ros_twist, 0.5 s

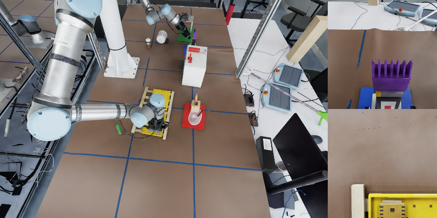R 357 -608 36, -1 0 -100, -99 11 1, 34. L 557 287 157, 71 0 -70, 1 -100 2, 59. Camera 422 -1125 1014, -3 57 -82, 100 8 1

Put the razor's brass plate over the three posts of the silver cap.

right_twist: {linear: {x: 0.000, y: 0.000, z: -0.001}, angular: {x: 0.00, y: 0.00, z: 0.00}}
right_gripper: {position: 0.005}
left_twist: {linear: {x: 0.000, y: 0.000, z: 0.000}, angular: {x: 0.00, y: 0.00, z: 0.00}}
left_gripper: {position: 0.059}
